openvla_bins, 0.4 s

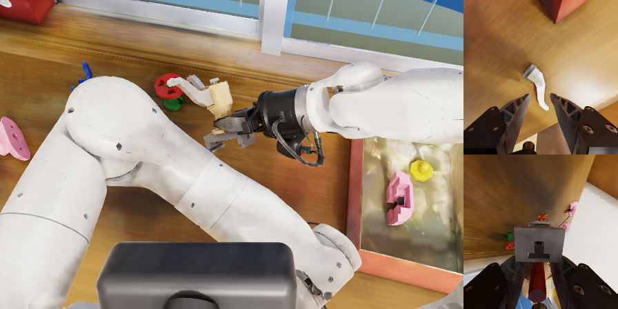R -12 -67 787, -82 8 56, -50 35 -79, 30. L 99 262 775, 0 47 88, 67 66 -35, 38. Camera 854, -1 -49 -87

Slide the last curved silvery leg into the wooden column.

128 128 128 128 128 128 0 128 134 139 128 128 128 117
